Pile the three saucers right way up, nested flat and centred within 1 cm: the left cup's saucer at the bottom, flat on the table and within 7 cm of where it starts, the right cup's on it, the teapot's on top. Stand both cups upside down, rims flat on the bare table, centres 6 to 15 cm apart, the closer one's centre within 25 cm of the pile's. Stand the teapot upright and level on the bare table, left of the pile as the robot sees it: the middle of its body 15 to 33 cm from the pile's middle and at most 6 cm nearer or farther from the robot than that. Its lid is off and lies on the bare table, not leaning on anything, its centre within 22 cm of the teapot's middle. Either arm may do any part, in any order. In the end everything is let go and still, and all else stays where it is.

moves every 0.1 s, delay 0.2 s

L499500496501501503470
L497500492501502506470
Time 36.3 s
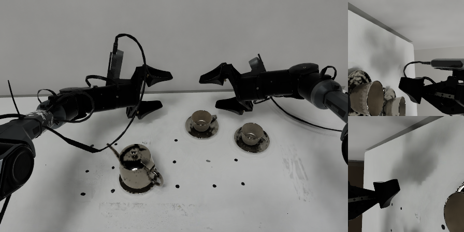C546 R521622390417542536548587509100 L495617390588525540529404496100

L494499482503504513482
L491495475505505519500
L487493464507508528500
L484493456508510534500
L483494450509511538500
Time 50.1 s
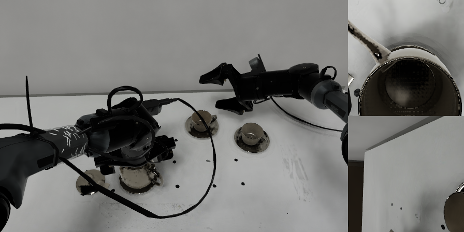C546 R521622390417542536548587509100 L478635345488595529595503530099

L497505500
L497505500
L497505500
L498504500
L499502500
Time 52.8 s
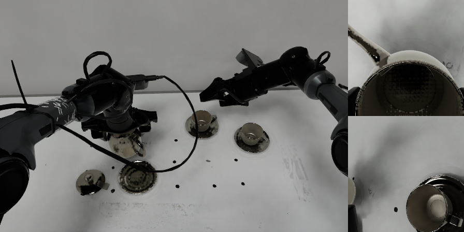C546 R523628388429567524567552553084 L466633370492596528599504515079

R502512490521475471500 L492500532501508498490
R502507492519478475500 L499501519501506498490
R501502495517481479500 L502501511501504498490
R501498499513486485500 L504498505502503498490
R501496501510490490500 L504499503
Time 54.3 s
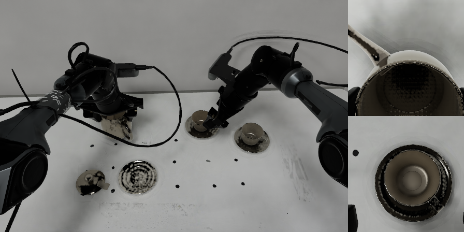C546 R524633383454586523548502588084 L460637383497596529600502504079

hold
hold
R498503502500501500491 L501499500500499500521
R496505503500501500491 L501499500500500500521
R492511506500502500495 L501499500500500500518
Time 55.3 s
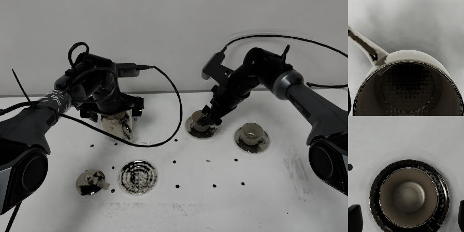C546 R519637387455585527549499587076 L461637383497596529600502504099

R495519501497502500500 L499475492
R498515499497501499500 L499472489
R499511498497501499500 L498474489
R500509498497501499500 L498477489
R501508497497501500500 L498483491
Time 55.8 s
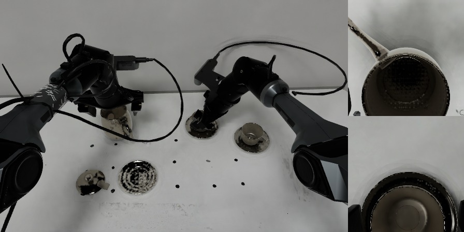C546 R517641389455585528550499586076 L462629382498595531600501504099

R501508496497501500500 L498488492
R501509496497500499500 L498492495
R501508496497501500500 L498495496
R501506497 L498496497
R501505498 L498496497
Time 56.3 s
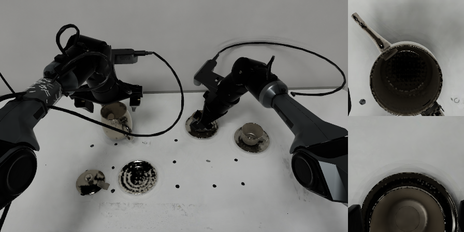C546 R517642389455585527551499586076 L461625380497595530600502504099

R501503499 L498496497
R501502499 L498496497
L499497498
L499498499
hold
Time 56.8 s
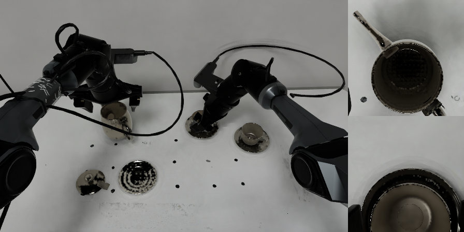C546 R517644388456586526551501586076 L461624379497595530600502504099

hold
hold
hold
R500500500500500500460
R499500500500500500460
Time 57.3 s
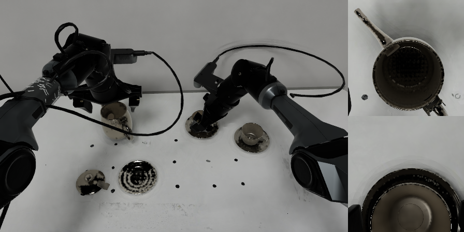C546 R517644388456586526551501586076 L461624379497596529600502504099

R499500500500500500460
R500500500500500500460
R500500500500500500460
R500500500500500500460
R500498500
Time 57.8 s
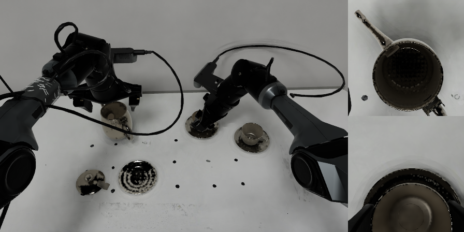C546 R517644388456586526551501586056 L461624379497596529600502504099

R500496500
R499492500
R499489500499501501490
R497485498496505504490
R495484495493508507490
R490484490487512511490
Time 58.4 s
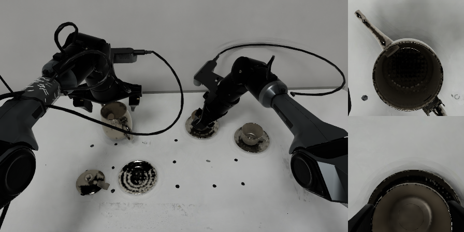C546 R516641388455586524552503585056 L461624379497596529600502504099

R486482487484516515490
R483480485480520519490
R483481483477523521490
R484478484475524522490
R484476486474525521490
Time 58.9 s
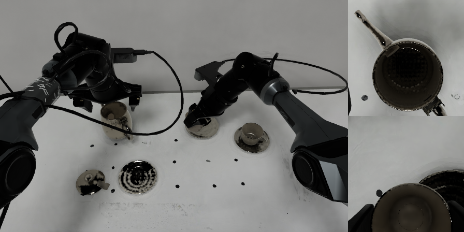C546 R510638381444581514566534567056 L461624379497596529600502504099

R485474489474525521490 L502499499500501497483
R485473490474525521490 L504497498501502495483
R486471491473525520490 L510493496502504488490
R488470493472524520490 L513489495503506482500
R489469494472524519490 L520483493505509473500
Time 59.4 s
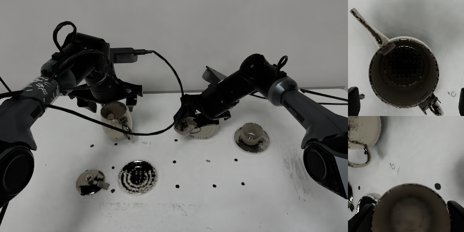C546 R504631373427568507568570522056 L463623378502596529600498502083

R491469495471523519490 L523478491507511467500
R493470496471523519490 L527475490508512463500
R494469497470522519490 L529473490508513461500
R496469499470522519490 L530472490508513460500
R498468501469521519490 L530471489508513460500
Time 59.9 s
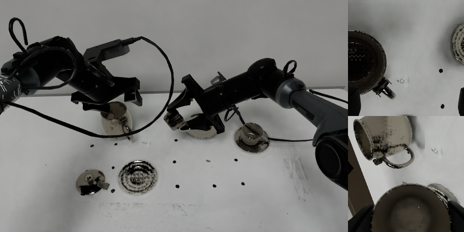C546 R499622369415552506548582469056 L473614373547582532588455486082

R500468501469521519490 L530471488508513461500
R501469503468520519490 L529472486507513461500
R503470504469519519490 L525476486506512466500
R504471504470518519490 L520483488504511471500
R505475504474516517490 L513490491502507479500
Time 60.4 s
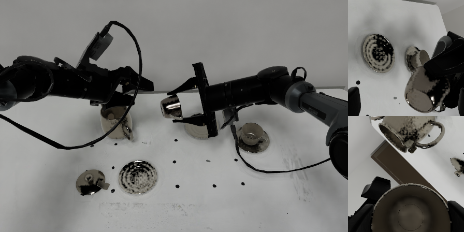C546 R497612368407535513514565426056 L485601369586542528550420466082

R505477504478514514490 L508494493501505485500
R505482504484510510490 L503498496500503491500
R504485503489507507490 L500502497499502495500
R503489502494504504490 L499504498498501497500
R503492502498503503490 L498503499
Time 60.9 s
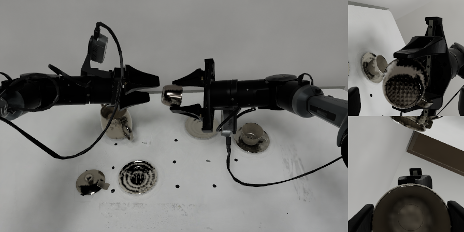C546 R497605369405524520491541409056 L489598367594525523532414460082

R503493501 L498503499
R503494501 L498503499
R503494501 L498503499
R503493501 L499503499
R502494501 L499502500
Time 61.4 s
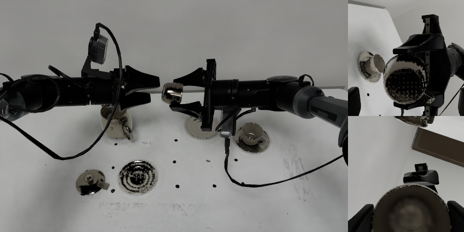C546 R497605369405522521488537408056 L490598367595523522530413461082

R501497500
hold
hold
hold
hold
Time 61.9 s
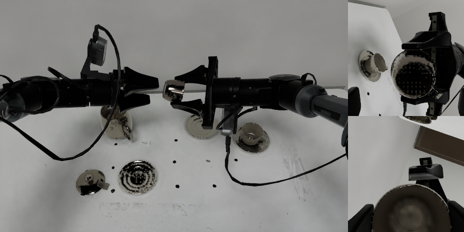C546 R498603369405522522487538409056 L489598367595523522530413461082

hold
L503501500500500500493
L507501500500500500493
L514502502
L521504503
L527505505
L530504506
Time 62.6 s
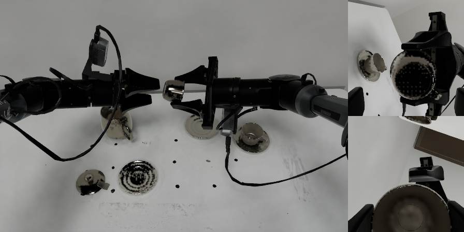C546 R498603369405522522487538409056 L492599367595523521529412462076

L527503507
L523502507
L516500506
L511499506
L507498505501498500460
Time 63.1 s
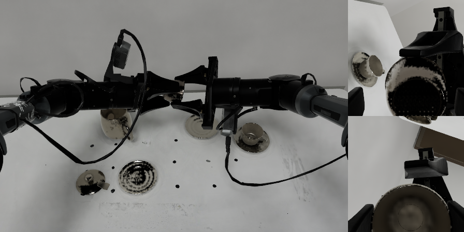C546 R498603369405522522487538409056 L501602368595523521530413461076

L505498504501498500460
L504498503501499500460
R499498499 L501500504500498502460
R499498499 L501500504500498501460
R499498499 L501500504500498501460
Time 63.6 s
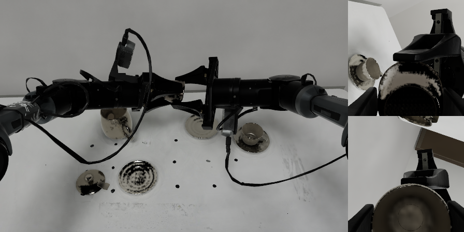C546 R498604369405522523487538409056 L503601368595522521529412461053

R499498499 L501500503
R499498499 L501500503
L500500503
hold
hold
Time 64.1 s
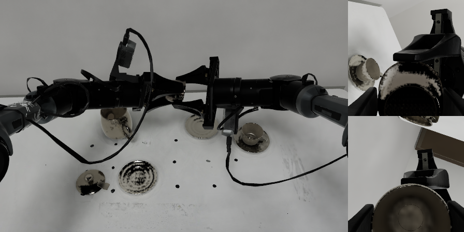C546 R499604370405522523487538409056 L503601368595522521529413461053

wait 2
R499500499500499500529
R499500499500499500529
R499500499500499500524
R500503500499500499505 L502498495501503499490
R501504501 L502497493501504499490
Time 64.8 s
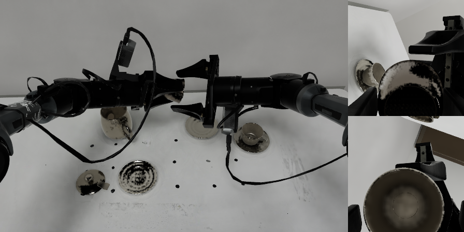C546 R498602369405521522487539409083 L502602371594525525533413463053

R501504501 L502497494501503499490
R501504501 L502498495
R504503501 L501499497
R507502500 L500499498
R514501498500501498500
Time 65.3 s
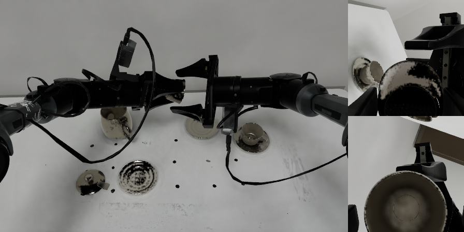C546 R498602369405521522488539409083 L503602370594524523531413462053

R520500496501500498500
R530502495504498493500
R536505494508496489500
R539513493513492482500
R539519493516490477500
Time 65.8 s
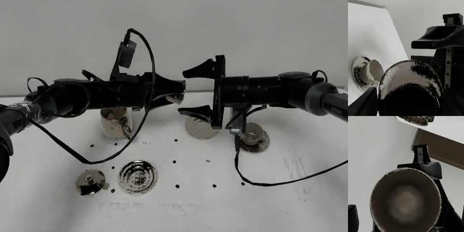C546 R505603368406527521492542409083 L503602369595524523531413462053

R539524494519487472500 L501501499500500502490
R539525496522485469500 L501504498500500505490
R540524497523484468500 L503512494499499512490
R541523498524484468500 L505520490499498519490
R543522499524484468500 L506530486498497527490
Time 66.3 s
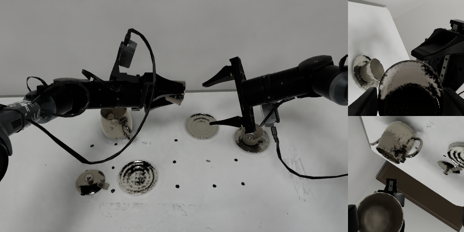C546 R520612365418555515526560424083 L503603368594527522534414461053

R544521502524484467500 L507536483498496533490
R546520505525483467500 L506541482498495538490
R546520505524483467500 L506543481499494540490
R546519505524482467500 L504544482499494541490
R546518505523482468500 L503543482500494541490
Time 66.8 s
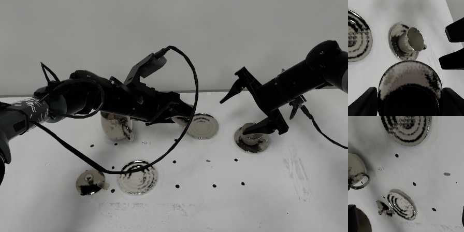C546 R537620365443580518568558456083 L507616359572566521568437463053

R546515506523482468500 L503542485501494540490
R545513506524481468500 L503541488502494538490
R543511507523481468500 L503542490502494533490
R540509508523480468500 L501543491501494529490
R534506508520482472500 L501539495501495521490
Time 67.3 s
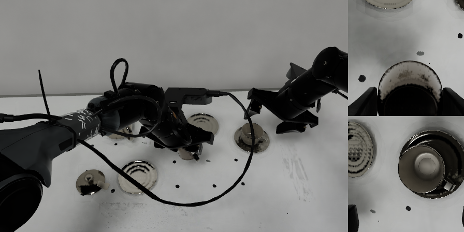C546 R555626367473590533594532491083 L508634349526594521592482466053

R529504507517484476500 L501534499502496515490
R521501506513489483500 L501526502502498507490
R514500505510492488500 L502519505502499503490
R508499504506495493500 L502512506
R504499503504497496500 L503508507503499499490
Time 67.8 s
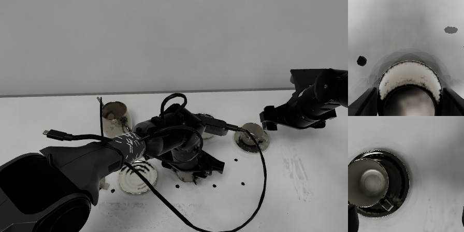C546 R566628369491588548599503513083 L507647345504598520595502468053

R502498502503498497500 L504505507503499499490
R502498502502498498500 L504505507503499499490
R501499502 L504505506503499499490
R501499502 L504505506
R501499502 L504505505
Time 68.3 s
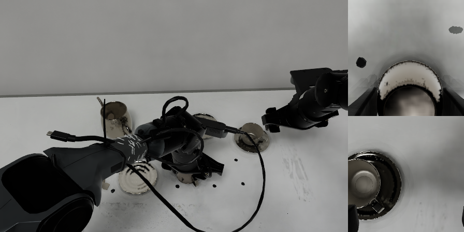C546 R567628369493587549599500515083 L507648346504598520595503469053

L503505504
L502504502
L501504500
L500504499
L499504499
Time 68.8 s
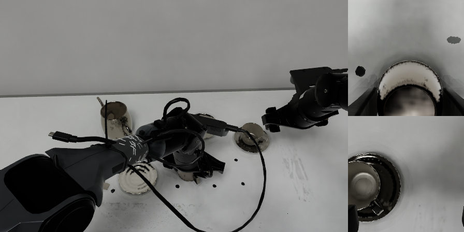C546 R567628370493586550599499516083 L508648348505597523595502469053

L499503498
L499503498499500500521
L500503498499500500521
L499503499499500500518
L499497500
L499497500
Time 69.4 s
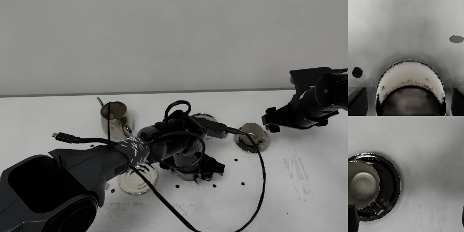C546 R567628370493586550599499516083 L508650348505597523595503469072

L500497500
L499497500
L499497500
L499497500
L499495499
L499492499
R495501499 L498485499
R491502498 L498477498501500498500
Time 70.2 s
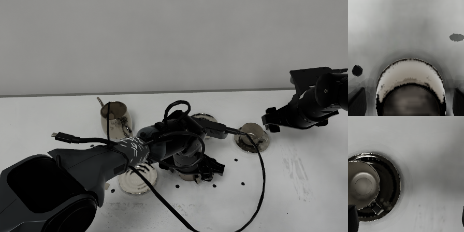C546 R567628370493586550599499516083 L508650347505597522595502470073

R481505496 L495467501501501493500
R473508495 L493460504501501488500
R468509494 L491455511502502481500
R467510494 L489453519503501475500
R473510495 L490457522503502474509
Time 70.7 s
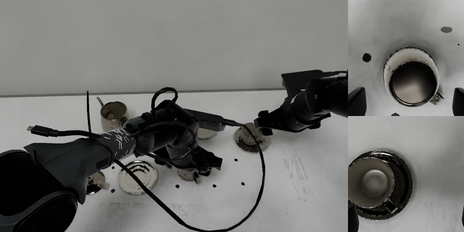C546 R560630368493586550599498517083 L506639346515597521595493468073

R479510496 L491461521503502475509
R488509498 L495471516503502481505
R494509499 L498478511503502486500
R497509499 L501486507503501492500
R498508499 L501490505502501496500
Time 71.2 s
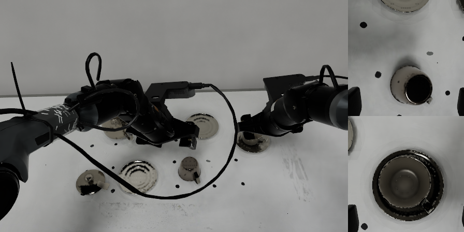C546 R553630367493585551599498516083 L502626353543588522588465468081

R498507499 L501493504502500498500
R498507499 L501493504
R498506499 L500494504
R499504500 L500493504
L500494504
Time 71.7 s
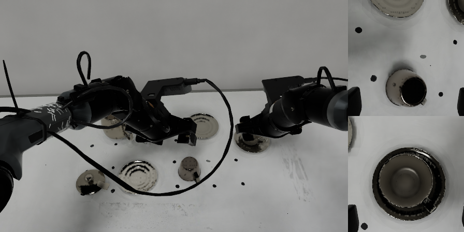C546 R553632367493586550599498516083 L502625353546586522587463467081

L501495503
L501496503
L501497502
L501497502
L501498501
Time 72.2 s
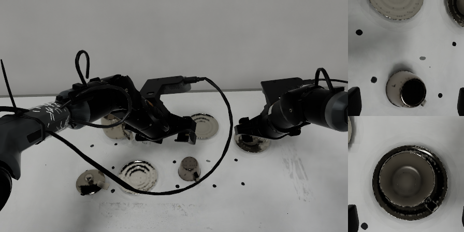C546 R553632366493586550599498516083 L502624354546586523586462467081

hold
hold
hold
R500502502501500500493
R499504505501501500493
R498510509500501500495
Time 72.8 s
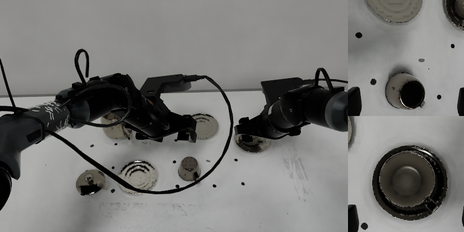C546 R552632367493586550599498516081 L502624354546586523586462467081

R497514513
R496518517
R496520518501501500500
R497518516
R498514513
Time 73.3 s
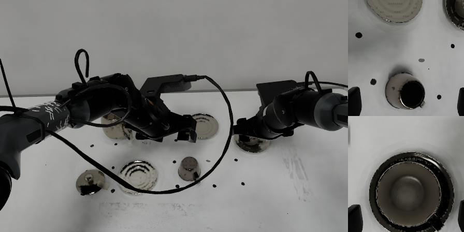C546 R551639372494586550599498515076 L502624354546586523586462467081

R498508509
R498504507
R499501504
R500500503
R500499502
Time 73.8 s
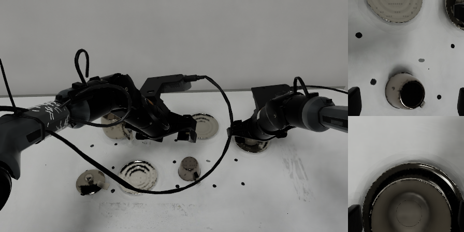C546 R551644375494586550599498514076 L502624354546586523586462467081

R500499501
R500498501
R500498501
R500498501
R500498501
R500499501500500500460
R500499500500500500460
R500500500500500500460
R500500500499500500460
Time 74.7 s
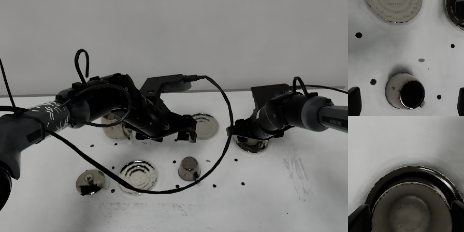C546 R551644375494586551599498514056 L502624354546586523586462467081

R500500500500500500460
R500500499500500500460
R500499499
R500497499
R499493499499501501490
R499489499498501502490
R494482499495503506490
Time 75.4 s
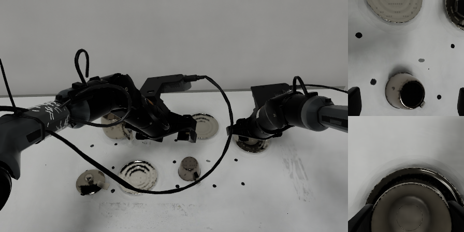C546 R551644375494586551599498514056 L502624354546586523586462467081

R489476499494505510490
R482471498489509517490
R477470497486511521490
R473470496482514527490
R471475494479515529490
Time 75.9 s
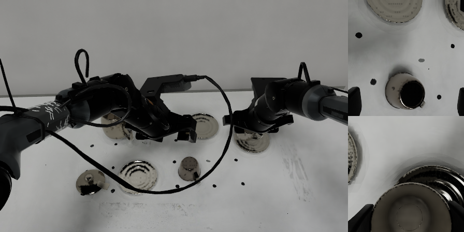C546 R545636375485590542599515504056 L502624354546586523586462467081

R469479492476516531490
R468480492475517532490
R467478492475517533490 L498498501500500497500
R467476493475517533490 L497495503500500494500
R467475494475517533490 L492487507501501487500
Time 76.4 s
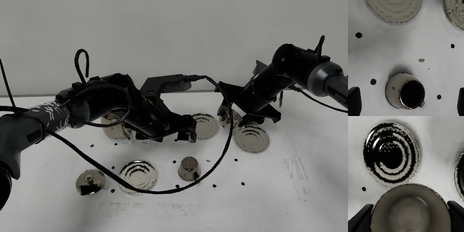C546 R531627373456587522583549474056 L502624354547585523586462466081

R467474494475517533490 L487482510501502481500
R467474495476517533490 L480473515501502473500
R467473495476517533490 L478467517501503466500
R467472496476517533490 L478463516501504462500
R468473495475517533490 L479461514501505461500
